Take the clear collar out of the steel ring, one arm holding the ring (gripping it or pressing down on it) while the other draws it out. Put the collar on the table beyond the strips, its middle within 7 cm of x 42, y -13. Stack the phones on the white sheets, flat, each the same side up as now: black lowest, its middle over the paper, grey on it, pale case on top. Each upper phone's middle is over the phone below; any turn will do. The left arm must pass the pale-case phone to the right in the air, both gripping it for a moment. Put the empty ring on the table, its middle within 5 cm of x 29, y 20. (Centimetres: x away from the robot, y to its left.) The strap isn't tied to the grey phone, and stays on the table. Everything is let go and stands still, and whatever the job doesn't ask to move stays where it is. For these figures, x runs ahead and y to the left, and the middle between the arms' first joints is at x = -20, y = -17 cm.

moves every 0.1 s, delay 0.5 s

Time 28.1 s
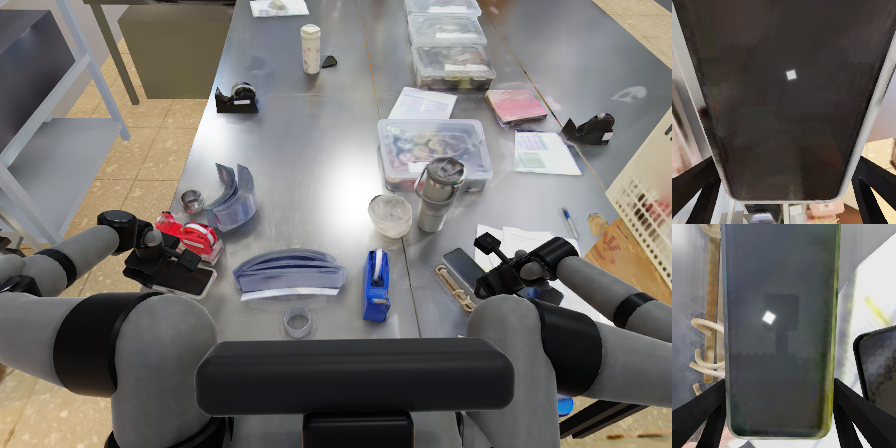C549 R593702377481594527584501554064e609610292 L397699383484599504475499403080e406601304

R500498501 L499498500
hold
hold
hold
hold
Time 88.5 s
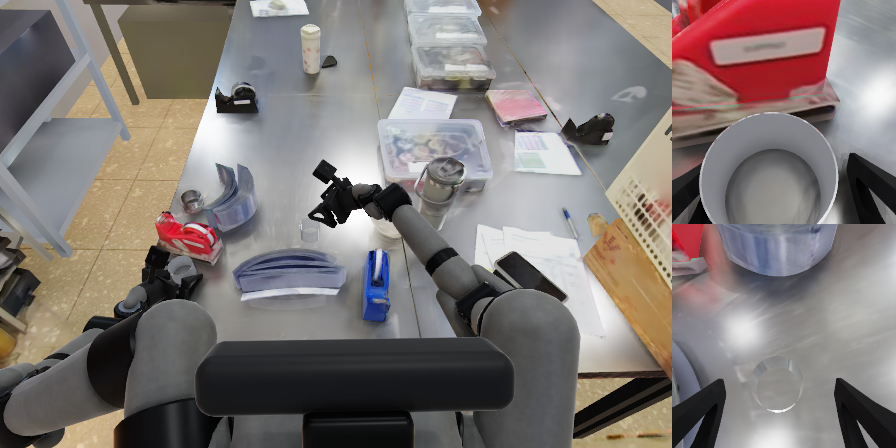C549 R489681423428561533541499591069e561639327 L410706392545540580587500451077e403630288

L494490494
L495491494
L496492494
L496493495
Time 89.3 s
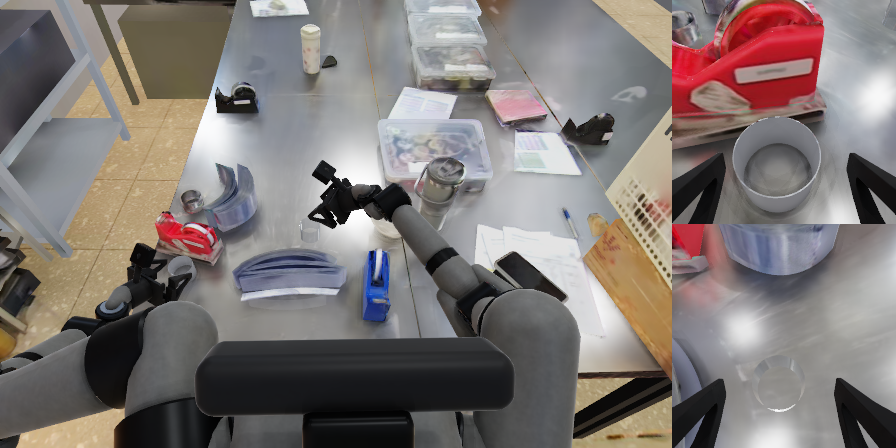C549 R489682422428562532540499592069e561638327 L407698387545540580587500451077e399621285

L497494498
L497495498
L497494498
L497494498
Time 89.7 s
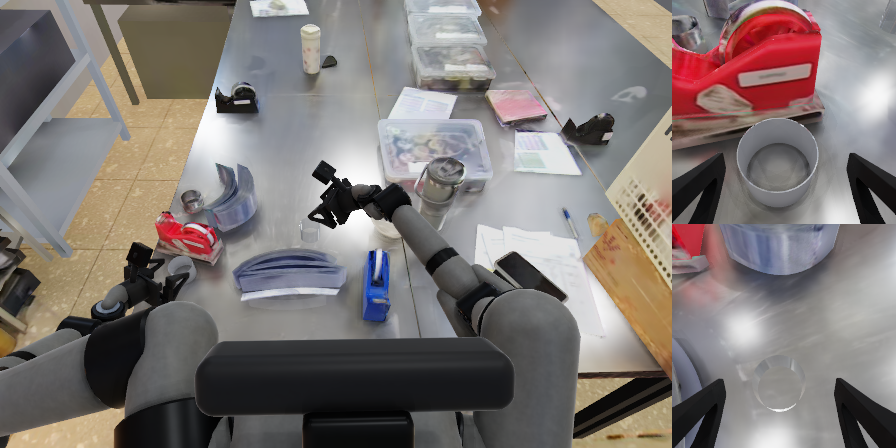C549 R489682422428562532540499592069e561638327 L407696386545540580587500451077e398619284

L497494498
L497494499
L497494499
L497494499
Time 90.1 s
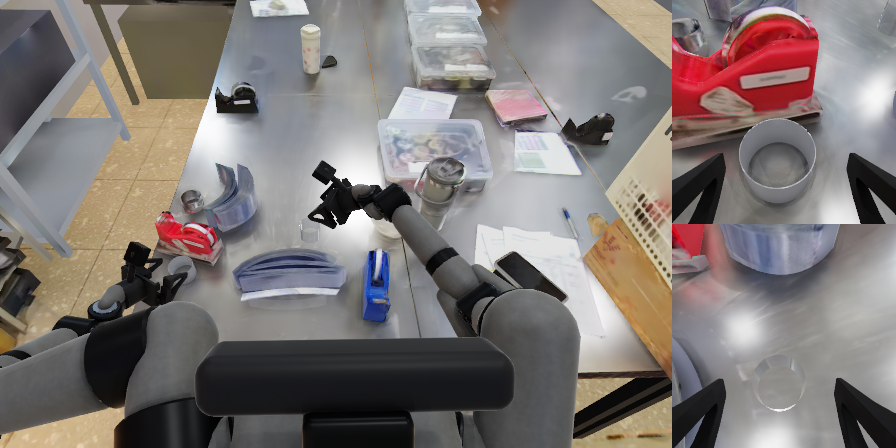C549 R489682422428562532540499592069e561638327 L406695385545541580587500451077e398617284

L497493499
L498492499
L497494500
L497496500
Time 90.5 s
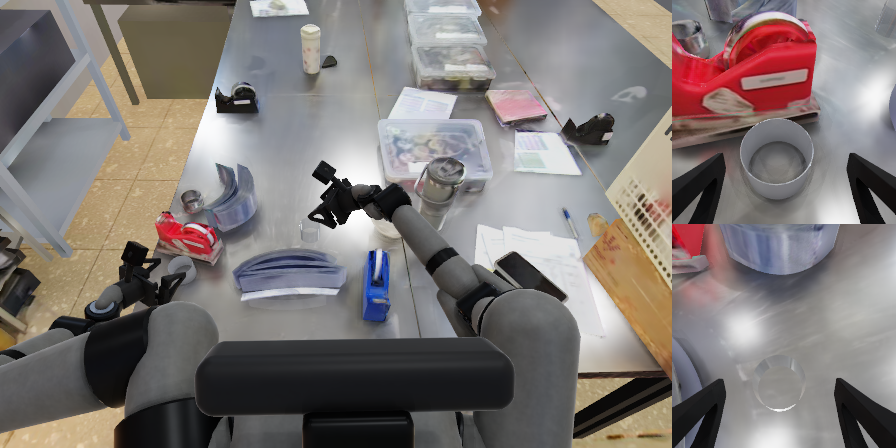C549 R489682422428562532540499592069e561638327 L406694385545541579587499451077e397615283

L498497500
L498498500
L498498501
L498498501
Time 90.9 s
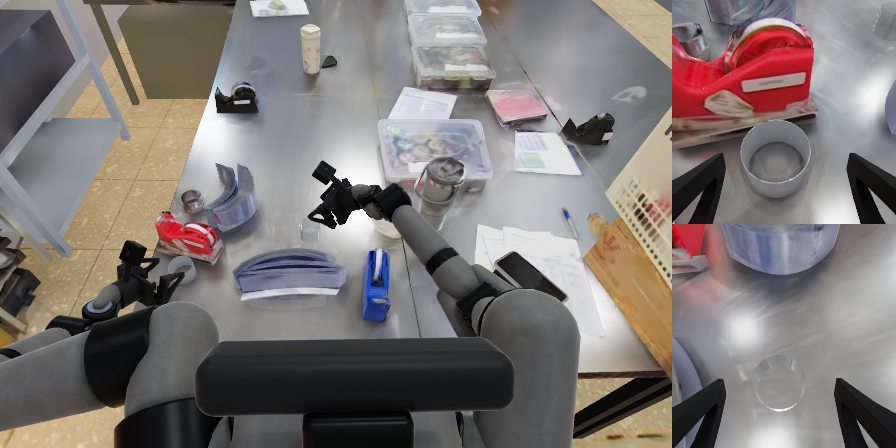C549 R489682422428562532540499592069e561638327 L406692384545541579587499451077e397613283

L498498501
L499498500
hold
hold
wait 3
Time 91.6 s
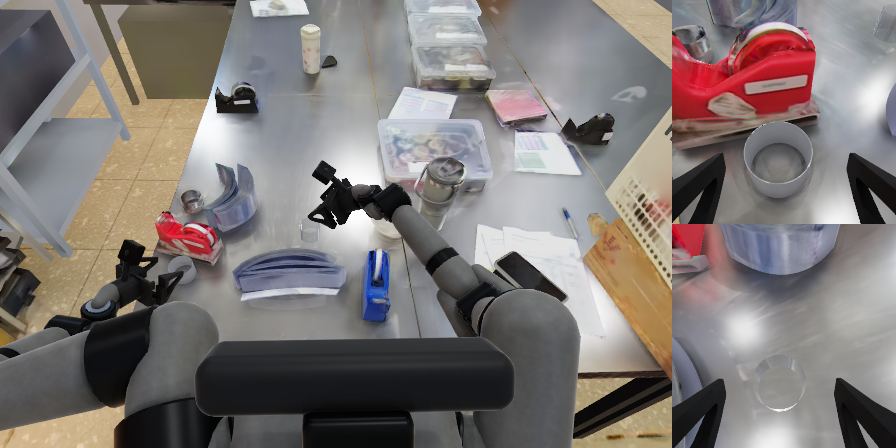C549 R489682422428562532540499592069e561638327 L405692384544541580587500451077e397613283

hold
hold
hold
hold
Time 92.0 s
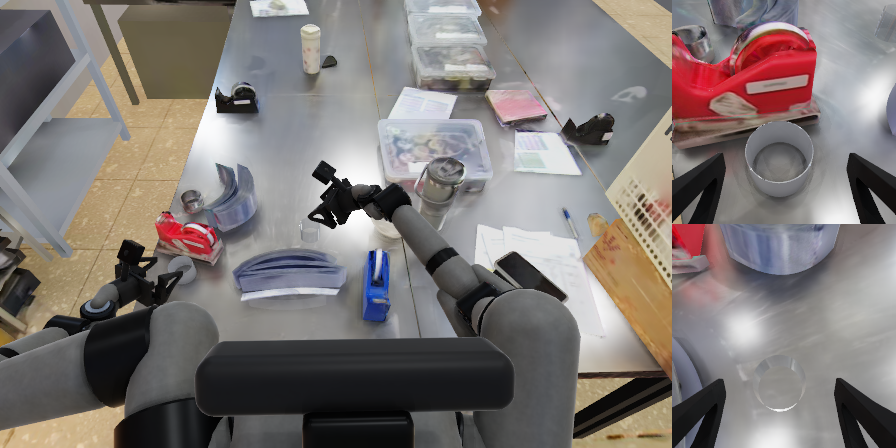C549 R489682422428562532540499592069e561638327 L405691384545541580587500451077e397612283

hold
hold
hold
hold
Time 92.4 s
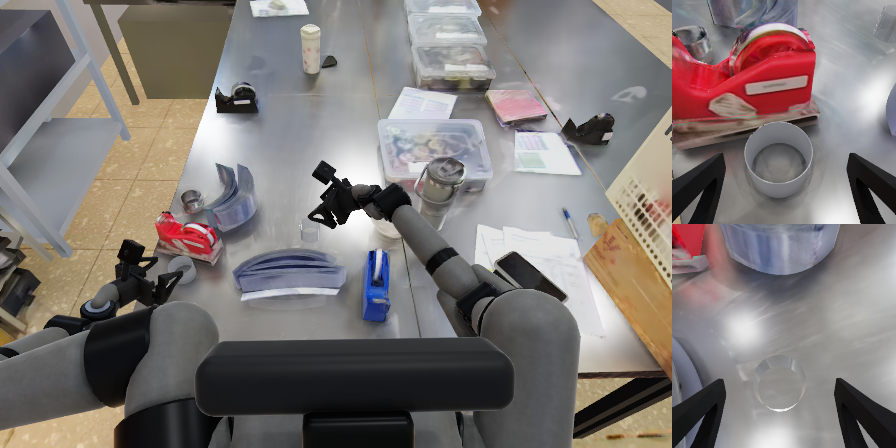C549 R489682422428562532540499592069e561638327 L406691384545541580587500451077e397612283

hold
hold
hold
hold
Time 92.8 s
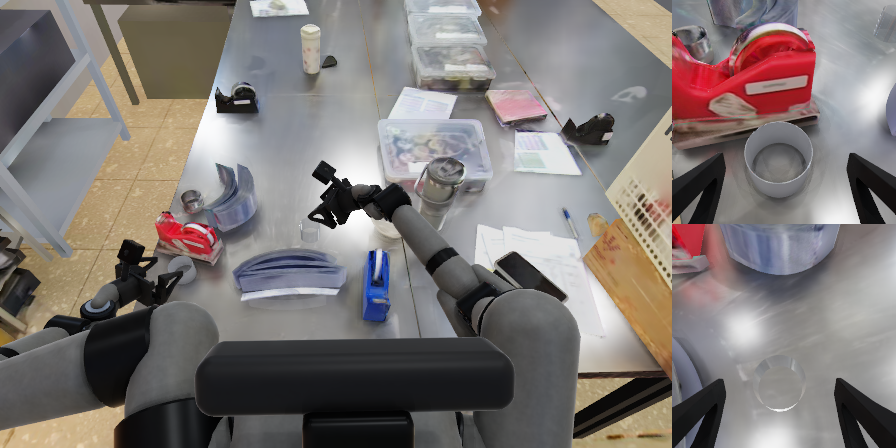C549 R489682422428562532540499592069e561638327 L405691384545541580587500451077e397612283

done
